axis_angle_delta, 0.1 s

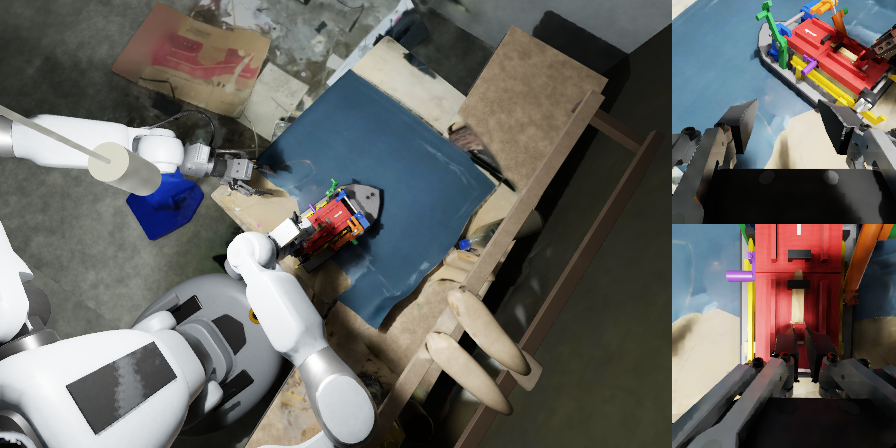R 456 87 87, 38 -1 -92, 1 -100 2, 11. L 462 260 140, 55 -54 -64, -71 -71 -2, 59. Camera 463 -40 1087, 8 11 -99, 81 -59 0

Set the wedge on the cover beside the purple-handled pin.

right position: 0.8 0.0 0.1; rotation: 0.53 -0.84 0.14 0.3; gripper: 0.0
left position: 0.0 0.0 0.0; gripper: 6.0
